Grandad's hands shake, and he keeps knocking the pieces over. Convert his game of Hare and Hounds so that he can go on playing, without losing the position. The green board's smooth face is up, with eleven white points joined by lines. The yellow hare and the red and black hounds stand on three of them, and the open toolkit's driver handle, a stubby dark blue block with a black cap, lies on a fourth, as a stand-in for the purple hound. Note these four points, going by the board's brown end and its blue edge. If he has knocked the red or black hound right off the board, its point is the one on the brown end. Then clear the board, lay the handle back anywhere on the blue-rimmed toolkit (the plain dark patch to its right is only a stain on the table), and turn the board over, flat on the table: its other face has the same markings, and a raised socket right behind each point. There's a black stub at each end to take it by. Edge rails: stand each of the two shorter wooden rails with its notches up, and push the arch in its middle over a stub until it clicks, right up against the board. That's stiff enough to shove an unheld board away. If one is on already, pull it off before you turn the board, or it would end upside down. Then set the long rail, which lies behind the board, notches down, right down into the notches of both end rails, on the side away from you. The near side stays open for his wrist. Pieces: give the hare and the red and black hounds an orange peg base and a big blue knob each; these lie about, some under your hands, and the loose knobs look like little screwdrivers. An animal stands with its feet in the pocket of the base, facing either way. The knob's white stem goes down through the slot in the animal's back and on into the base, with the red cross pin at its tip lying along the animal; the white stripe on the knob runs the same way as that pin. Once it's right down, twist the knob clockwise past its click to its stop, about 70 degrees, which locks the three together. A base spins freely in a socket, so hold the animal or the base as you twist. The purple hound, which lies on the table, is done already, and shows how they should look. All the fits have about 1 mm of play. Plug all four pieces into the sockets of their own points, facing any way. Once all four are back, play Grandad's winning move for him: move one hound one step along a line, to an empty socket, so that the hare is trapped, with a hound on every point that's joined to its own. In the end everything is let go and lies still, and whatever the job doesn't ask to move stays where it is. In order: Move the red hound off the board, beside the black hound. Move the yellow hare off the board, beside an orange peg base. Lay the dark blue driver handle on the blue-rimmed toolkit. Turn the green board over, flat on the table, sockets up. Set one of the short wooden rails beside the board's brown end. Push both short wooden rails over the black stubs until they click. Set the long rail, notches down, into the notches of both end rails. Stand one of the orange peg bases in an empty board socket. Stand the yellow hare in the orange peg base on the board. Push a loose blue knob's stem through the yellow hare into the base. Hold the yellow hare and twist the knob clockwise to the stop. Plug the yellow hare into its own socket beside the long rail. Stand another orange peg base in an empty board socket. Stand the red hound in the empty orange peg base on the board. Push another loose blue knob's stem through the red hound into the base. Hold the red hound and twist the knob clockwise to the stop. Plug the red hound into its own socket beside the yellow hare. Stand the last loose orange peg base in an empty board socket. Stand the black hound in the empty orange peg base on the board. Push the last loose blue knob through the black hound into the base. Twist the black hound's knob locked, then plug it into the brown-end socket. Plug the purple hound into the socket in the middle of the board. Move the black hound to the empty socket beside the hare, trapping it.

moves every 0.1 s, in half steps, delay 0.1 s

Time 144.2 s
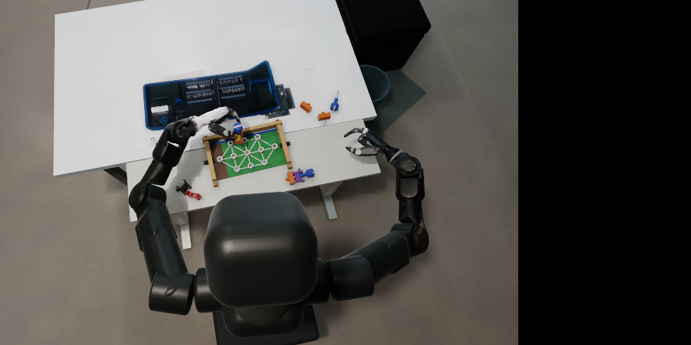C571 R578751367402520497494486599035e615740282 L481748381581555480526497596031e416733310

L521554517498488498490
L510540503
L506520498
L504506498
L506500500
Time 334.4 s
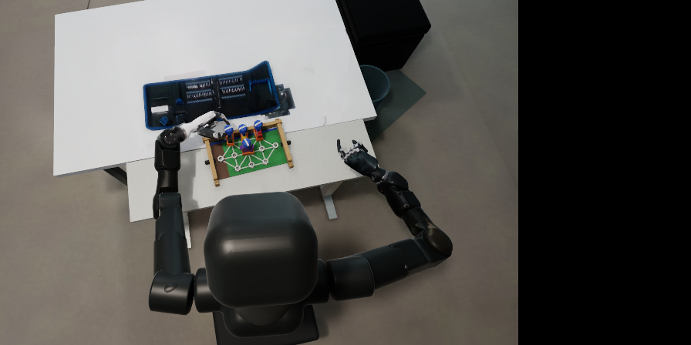C571 R579751367476540589406467489053e624729275 L471757382592535480522500598030e428746307

L498494504
L498494504
L498496502
L498496502
hold
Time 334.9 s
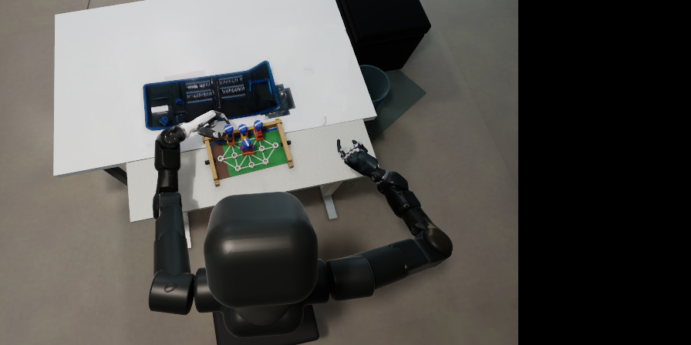C571 R579751367476540589406467489053e624729275 L471756383592535480522499598030e428745307

hold
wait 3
L500500498506500498490
L498500496510500499490
L496516496
L498530496
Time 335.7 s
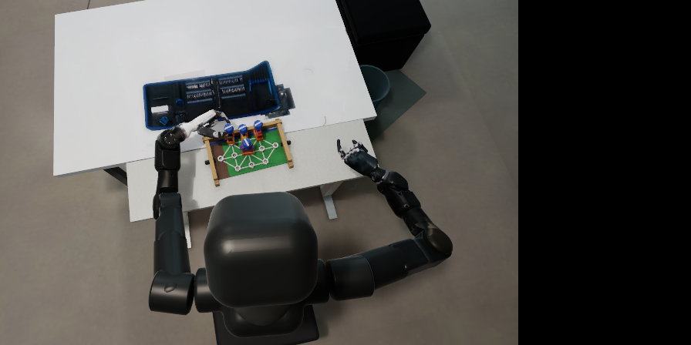C571 R579751367476540589406467489053e624729275 L471755383592535481522494597030e428746307

L498524498
L500514498
L500506500
hold
hold
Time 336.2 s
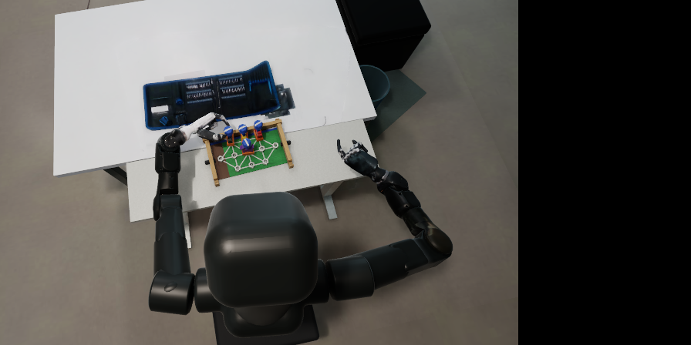C571 R579751367476540589406467489053e624729275 L471759382592535481522494597030e428747306

hold
L500500500
L500498500500500498490
L500502498
L502506496
L500510498
L500512502
L498516502
L498518498e492498497
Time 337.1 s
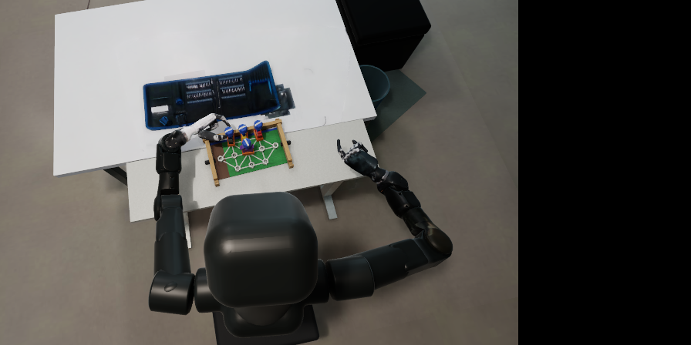C571 R579751367476540589406467489054e624729275 L471760382592535481522493597030e428747306

L500512498e490498497
L498508498
L498504498
hold
hold
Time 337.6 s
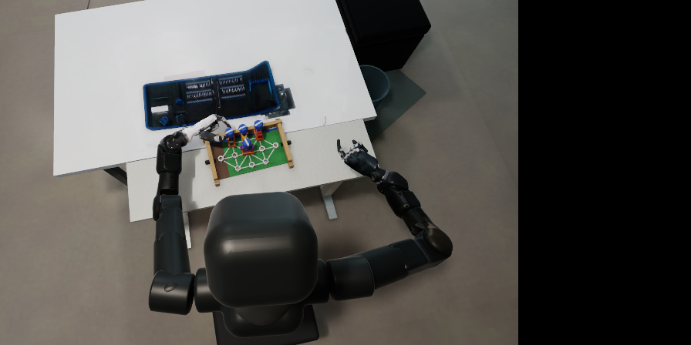C571 R579751367476540589406467489054e624729275 L471762382592534482522494597030e427747306

hold
L500504500
L500510500498500502490
L500508500498500502532
L500504500500500502532
L498504500500500502521
L498502500500500500505
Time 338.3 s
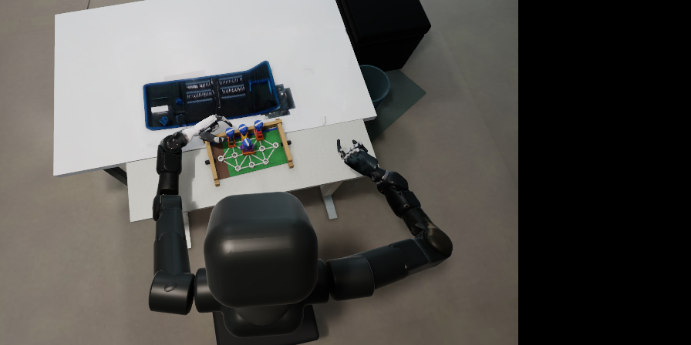C571 R579751367476540589406467489054e624729275 L471763382592534481522494597049e427747306

hold
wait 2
L494494498
L488486493
L480472497
L470462502
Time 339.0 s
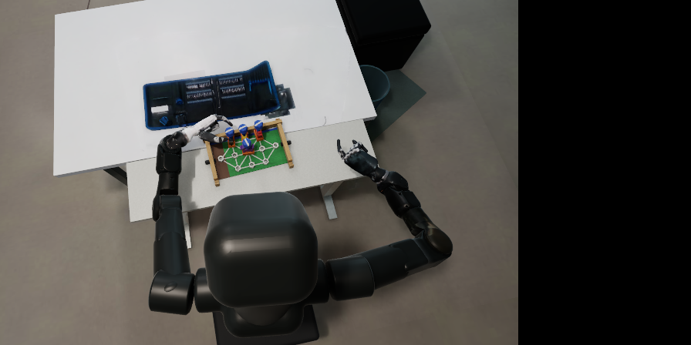C571 R579751367476540589406467489054e624729275 L471761382592534481522494597050e427747305

L476474504
L490486503
L498494500
hold
hold
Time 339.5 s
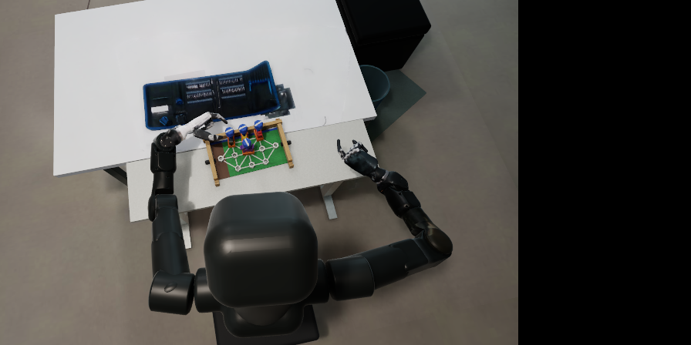C571 R579751367476540589406467489054e624729275 L467758382592535482522494597050e424745305

hold
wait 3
L490488499
L478476500
L454464493500494498500
L435458483502490498500
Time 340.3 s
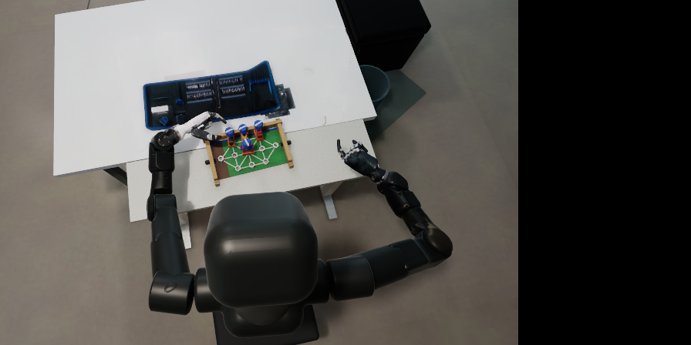C571 R579751367476540589406467489054e624729275 L464753382593533482521494598050e421746303

L408466464502482498500
L387476446500476498500
L374488435502472496500e411522400
L372494431502470496500e413518392
L369508427498470500500
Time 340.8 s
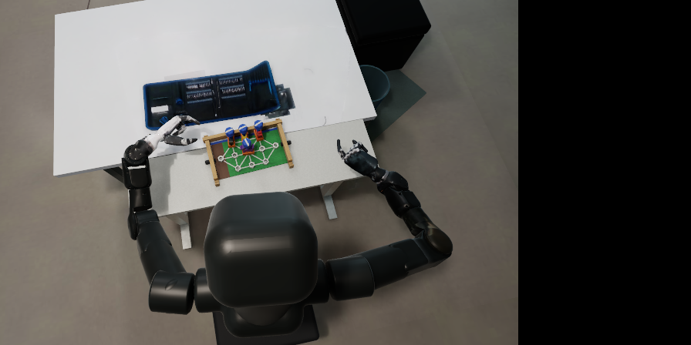C571 R579751367476540589406467489054e624729275 L443744372596528498505490599050e408749290

L371510425498470498500
L383518430500470498500
L392524434500472498500
L425544453498482498500
L454558471498488500500
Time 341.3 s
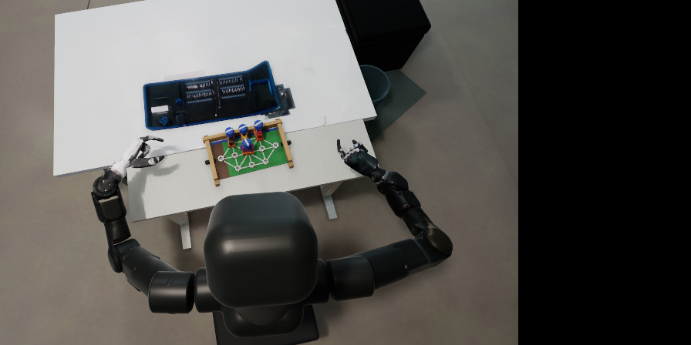C571 R579751367476540589406467489054e624729275 L415745356595525520482489598050e397752268

L479540487498494498500
L494520496
L498506500
hold
hold
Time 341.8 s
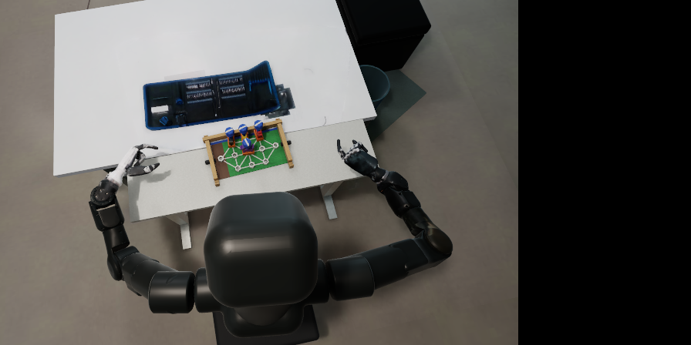C571 R579751367476540589406467489054e624729275 L411751353594525523479491597050e396754263

hold
hold
hold
hold
hold
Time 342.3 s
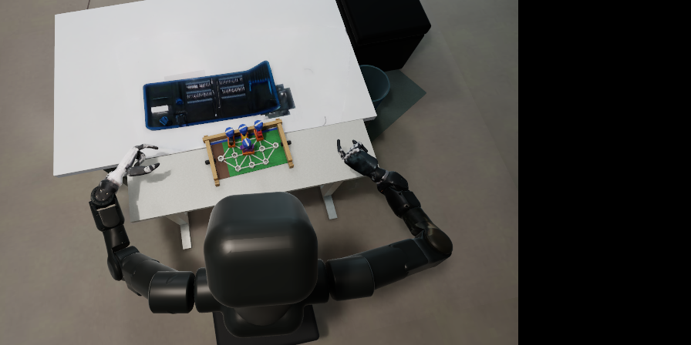C571 R579751367476540589406467489054e624729275 L411751353594525523479490597050e396754263

hold
hold
hold
hold
hold
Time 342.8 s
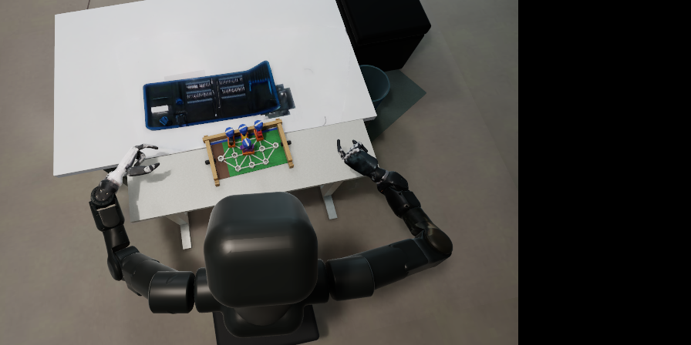C571 R579751367476540589406467489054e624729275 L411751353594525523479490597050e396754263

done
